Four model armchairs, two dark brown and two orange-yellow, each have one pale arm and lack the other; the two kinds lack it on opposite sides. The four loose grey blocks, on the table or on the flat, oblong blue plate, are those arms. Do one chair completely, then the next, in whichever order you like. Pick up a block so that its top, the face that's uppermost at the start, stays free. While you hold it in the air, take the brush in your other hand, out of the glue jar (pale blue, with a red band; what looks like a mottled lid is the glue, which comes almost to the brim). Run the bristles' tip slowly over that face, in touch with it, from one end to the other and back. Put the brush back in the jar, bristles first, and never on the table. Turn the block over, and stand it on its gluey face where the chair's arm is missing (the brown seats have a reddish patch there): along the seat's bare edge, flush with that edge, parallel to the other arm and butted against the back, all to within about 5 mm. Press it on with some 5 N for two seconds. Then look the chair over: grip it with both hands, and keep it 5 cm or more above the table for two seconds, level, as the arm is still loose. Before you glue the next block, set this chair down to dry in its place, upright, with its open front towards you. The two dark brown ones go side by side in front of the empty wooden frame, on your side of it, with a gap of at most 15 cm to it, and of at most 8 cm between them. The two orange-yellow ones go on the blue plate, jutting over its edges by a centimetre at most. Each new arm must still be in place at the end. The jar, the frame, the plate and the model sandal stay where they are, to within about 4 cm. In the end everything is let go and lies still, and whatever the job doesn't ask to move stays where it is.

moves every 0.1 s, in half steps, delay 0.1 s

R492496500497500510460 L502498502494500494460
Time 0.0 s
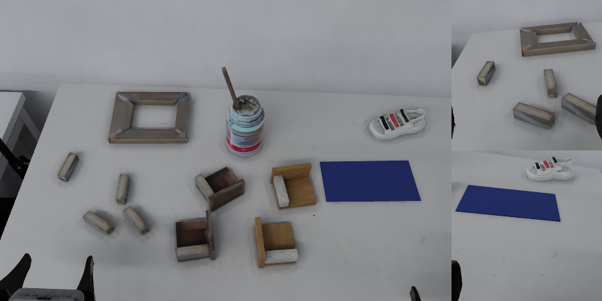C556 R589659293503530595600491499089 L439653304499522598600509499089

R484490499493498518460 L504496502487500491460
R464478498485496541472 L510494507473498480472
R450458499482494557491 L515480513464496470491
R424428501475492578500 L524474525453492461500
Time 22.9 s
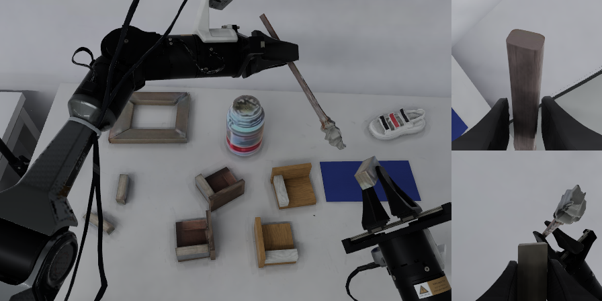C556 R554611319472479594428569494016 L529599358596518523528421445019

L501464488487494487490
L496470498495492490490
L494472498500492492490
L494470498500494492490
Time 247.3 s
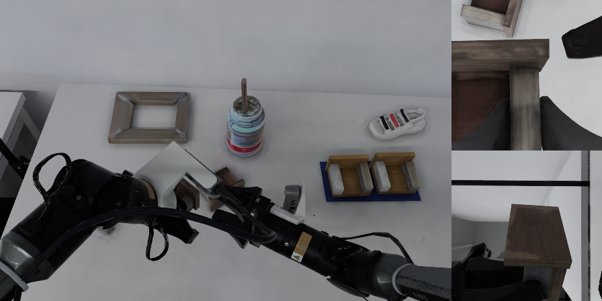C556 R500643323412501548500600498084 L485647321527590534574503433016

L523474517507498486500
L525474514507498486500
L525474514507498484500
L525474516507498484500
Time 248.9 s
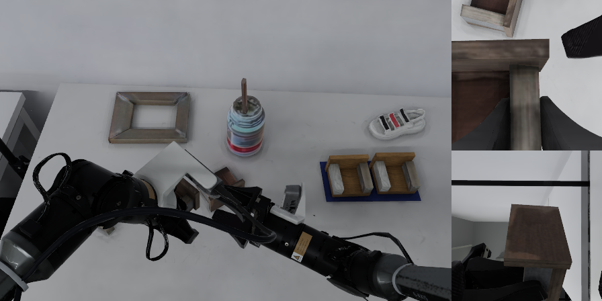C556 R500643323412501548500600498084 L485647321527590534574503433016

L525474514507498484500
R490500505498502504500 L525474514507498486490
R480498507496502506500 L525474516507498486490
R461500512493504508500 L525474516507498484490
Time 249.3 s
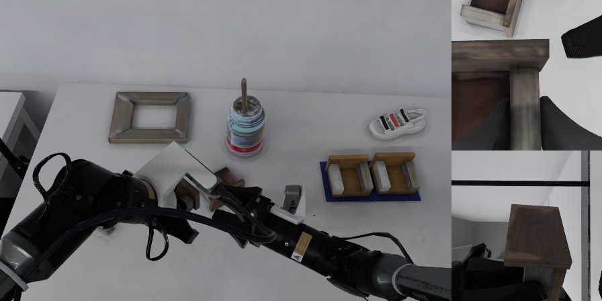C556 R500643323412501548500600497084 L485647321527590534574503433016

R443500518491504511500 L523474517507498484490
R439498522491504511500 L525474516507498486490
R443498524492504506500 L525474514507498486490
R459496521496504504500 L525474514507496484490
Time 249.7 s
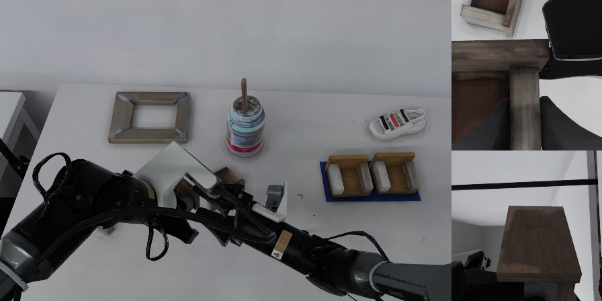C556 R492643325413499549495600494084 L485647321527590534574503433016

R469494516 L523474517507496484490
R481494509 L523474517507496486490
R488496505 L525474516507498486490
R492496502500500500460 L525474516507498484490
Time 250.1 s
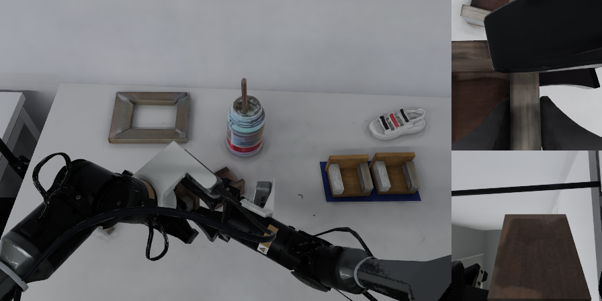C556 R488643327414498550494600492084 L485647321527590534574503433016

R492496502500500500460 L523474517507498486490
R492496502500500502460 L523474517507498486490
R492492502502500502460 L525476514507498486490
R492492502502500502460 L525476514507498486490
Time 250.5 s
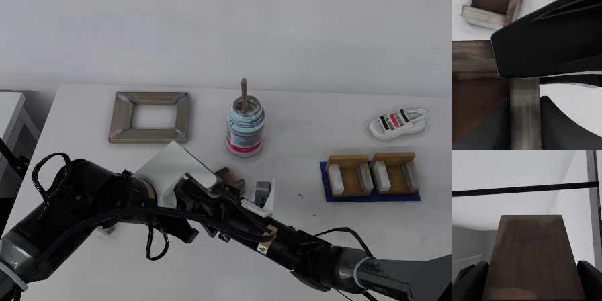C556 R488644327414499550494600492052 L485647322527590534574503433016

R492492502502500502460 L523476515507496486490
R492488500 L523474517507498486490
R492486500 L523472515507498486490
R494482500 L523470515507498486490
R494480500 L523468515507498486490
R494478498502498502490 L523466515507498486490
R494478498 L523466515507498486490
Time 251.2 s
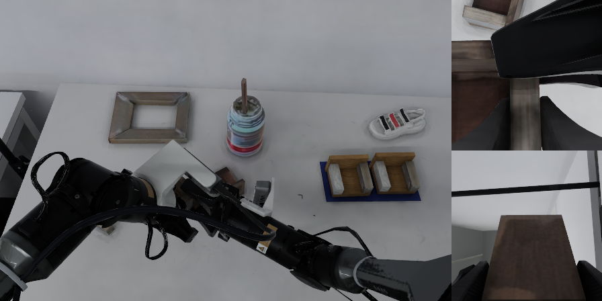C556 R488643327414499550494600492052 L485646322527590534574503433016

R494478496 L525466514507498484490
R494478498 L525466512507496484490
R496478498 L525464512507498486490
R496476498 L523464513507498486490
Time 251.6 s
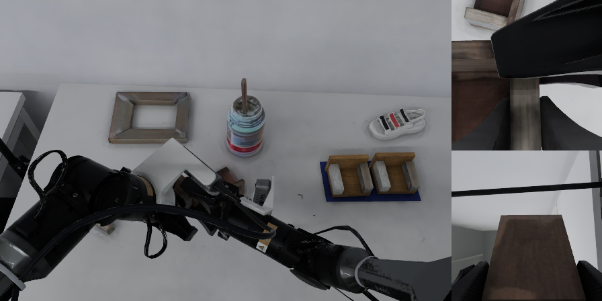C556 R488642327414499550494600492052 L485645322527590534574503433016

R496476498 L525464514507498484490
R496478498 L525466512507498484490
R496478498 L523466513507498486490
R496478498 L523464513507498486490
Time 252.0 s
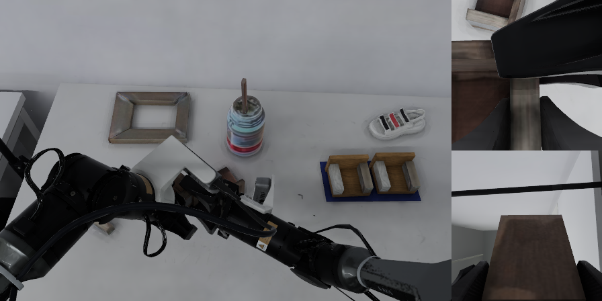C556 R488641327414499550494600492052 L485643322527590534574503433016

R496478498 L525464512507498486490
R496478498 L525464512507498486490
R496478498 L525466512507498484490
R496478498 L525466512507498484490
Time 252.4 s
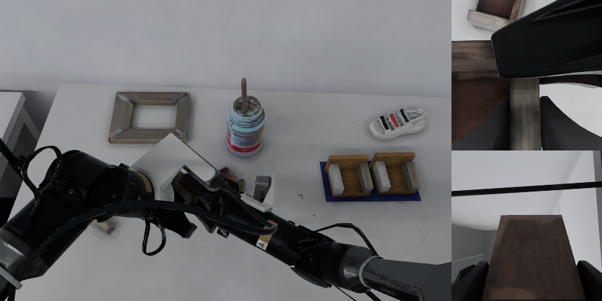C556 R488639327414499550494600492052 L485642322527590534575503433016

R496478498 L525466512507498486490
R498478498 L525466512507498486490
R496478498 L525466512507498486490
R496478498 L525466512507498486490
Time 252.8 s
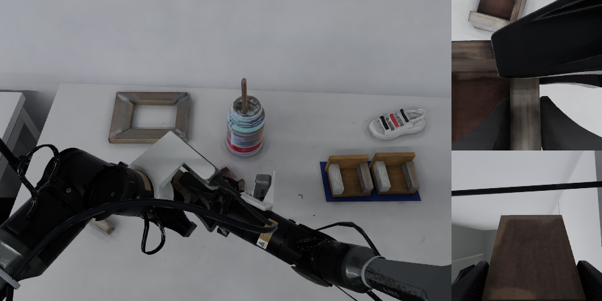C556 R488638327413499550494600492052 L485641322527590534575503434016

R498478498 L525466514507498484490
R498478498 L525466514507498484490
R498478498 L525468512507498486490
R498480498 L525468512507498486490
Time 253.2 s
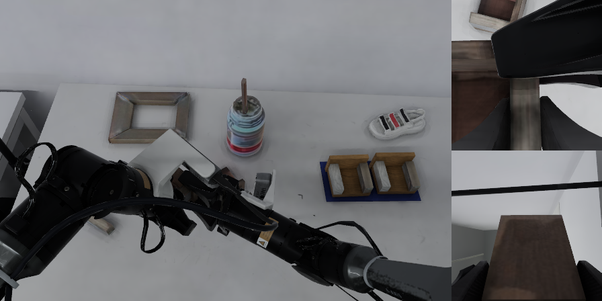C556 R488637327413499550494600492052 L485640322527590534575503434016

R496482498500498504533 L525470514507498486490
R496482498500500504533 L525472514507498486490
R498484498500500502528 L525472514507498486490
R498486498502500502508 L525474514507500486490
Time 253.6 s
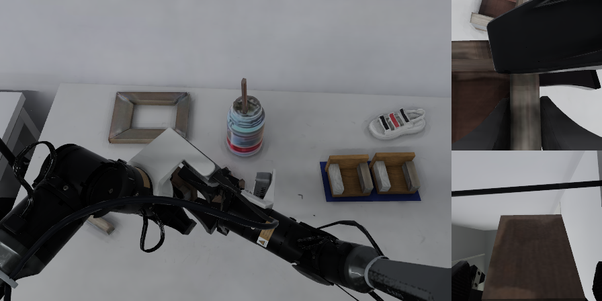C556 R488636327413499550494599492080 L485639322527590535575503434016

R496486498 L525474512507500486490
R496486498 L525474512507500486490
R496486498 L525476514507500486490
R496486498 L525474514507500486490
R496486498 L525474514507500484490
R519494487 L525474514507498484490
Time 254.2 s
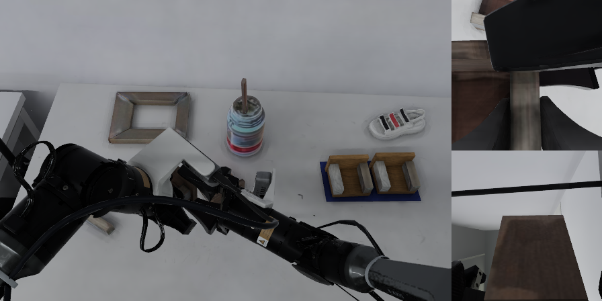C556 R488635327413498550493599492084 L485639322527590534575503434016

R543502477 L525474514507500486490
R560516468500498498500 L527474512507500486490
R566524466 L527474512507500484490
R545520475 L525474514507498484490
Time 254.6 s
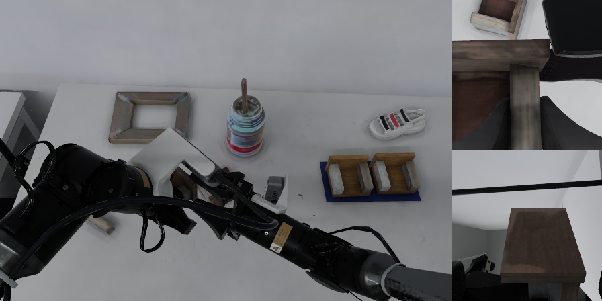C556 R495636323413498550493599493084 L485639322527590534575503434016

R523514487 L525474514507498486490
R510508495 L527474514507498484490
R508508498 L525474514507500484490
R506510500 L525474514507500486490
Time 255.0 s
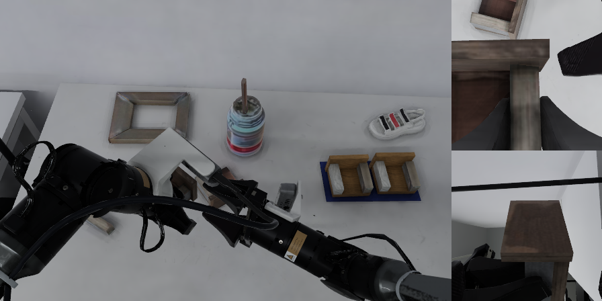C556 R497636322413497549493600493084 L485639322527590534575503434016

R506512500 L527474514507500486490
R506512500 L527474512507500484490
R506512500 L525474514507498484490
R506512500 L525476514507498486490
R506512500 L527476514507498486490
R506512500 L525476514507500484490
R504512500 L525474514507500484490
R502510500 L525474514507500486490
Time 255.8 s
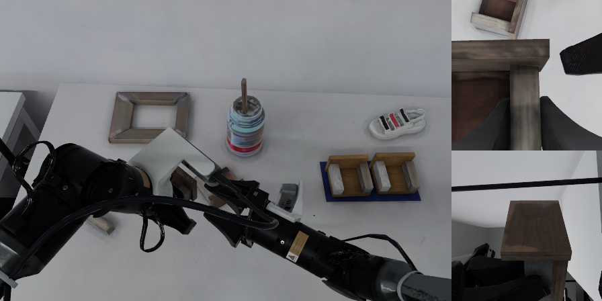C556 R498636322413497549493600493084 L485639322527590534575503434016

R500508500 L527476512507500486490
R500508500 L527476512507500484490
R500508500 L525474514507498484490
R500508502 L525474514507498486490
R500508502 L527476514507498486490
R500506502 L525476514507498484490
R500506500 L525474514507500484490
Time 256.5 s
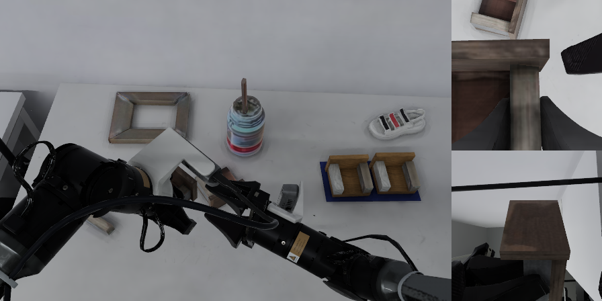C556 R498636321413497549493600493084 L485639322527590534575503434016

R500508500 L525476514507500486490
R500508502 L527476514507500486490
R500506502 L527476512507500484490
R500506502 L525476514507498484490
R500506500 L525476514507498486490
R509504517502508494462 L524480525507496484490
R518502533503516490462 L522484535509492483490
R546500561507534476476 L515494555509484483490
